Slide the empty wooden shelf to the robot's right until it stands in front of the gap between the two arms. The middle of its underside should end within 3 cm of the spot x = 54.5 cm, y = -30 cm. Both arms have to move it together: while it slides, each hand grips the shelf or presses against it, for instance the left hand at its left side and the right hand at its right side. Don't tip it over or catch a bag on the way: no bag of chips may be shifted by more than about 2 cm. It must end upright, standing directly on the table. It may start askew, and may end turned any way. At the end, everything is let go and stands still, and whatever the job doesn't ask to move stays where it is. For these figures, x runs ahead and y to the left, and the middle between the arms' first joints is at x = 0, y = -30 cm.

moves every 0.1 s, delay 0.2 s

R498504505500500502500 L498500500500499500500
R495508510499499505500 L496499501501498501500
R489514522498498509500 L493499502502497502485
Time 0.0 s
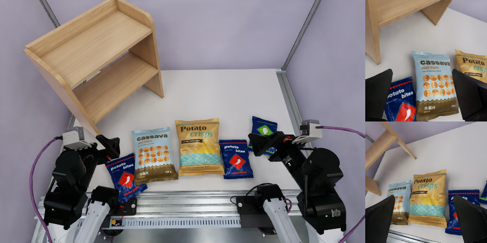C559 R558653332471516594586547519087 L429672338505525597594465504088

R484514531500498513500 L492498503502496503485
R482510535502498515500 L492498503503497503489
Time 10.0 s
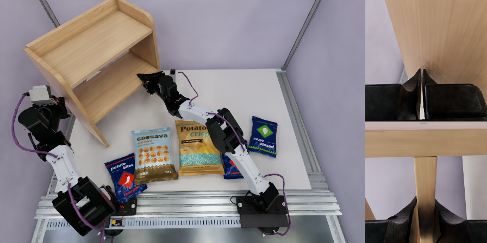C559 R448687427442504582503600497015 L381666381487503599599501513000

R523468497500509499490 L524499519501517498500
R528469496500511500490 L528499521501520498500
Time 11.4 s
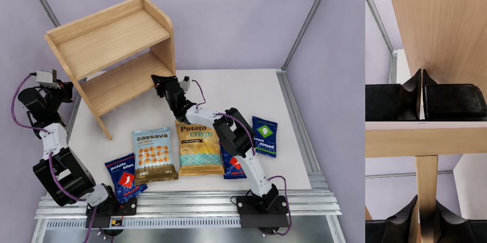C559 R465687425465507594503600493017 L386666401515503599599501485000

R536469490504515500490 L553498516500527497500
R537470490505515500490 L554498515500527497500
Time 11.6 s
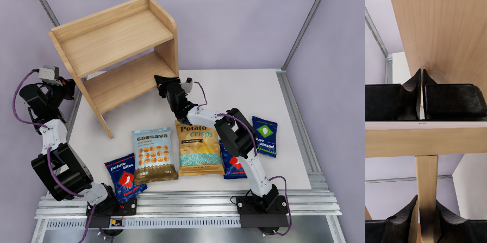C559 R469687424470508595503600493017 L388666404521503598598501479000

R538472490505515500490 L556499515500527497500
R538474490505514500490 L557500514499527497500
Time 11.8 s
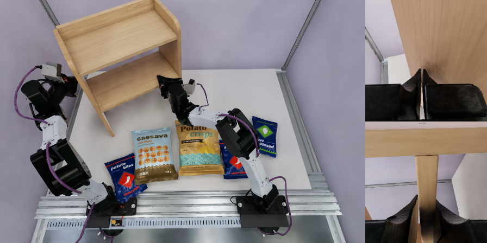C559 R472687424475508597503600493017 L391666408527503596596501473000

R538475490505514500490 L559500514499528497500
R539477490504514499490 L560500513499528497500
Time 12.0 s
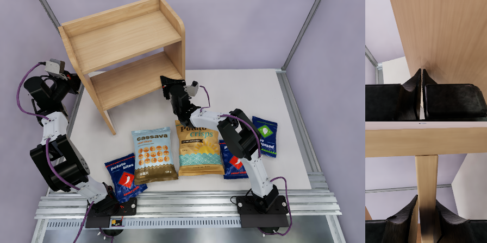C559 R476687423480507598502600493017 L394666411532502595595502468000

R540479490504513499490 L563501512498528497500
R541480491504513499490 L565502511498527497500
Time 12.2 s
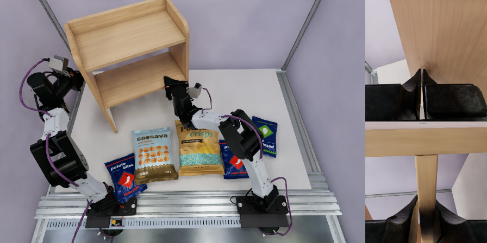C559 R480687422486507599502600493016 L397665415538502592592502462000

R543482491504513498490 L568503510497527497500
R543484491503512498490 L569504509497527497500
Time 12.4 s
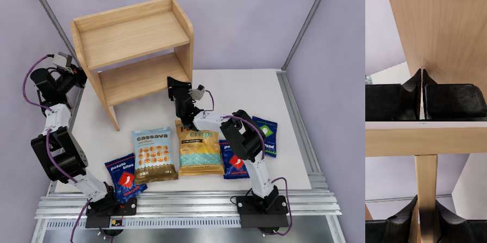C559 R484687421491506599501600494016 L401665418544501590590503456000

R543486491503511498490 L571505507496527497500
R543487491502510498490 L572505505496526497500
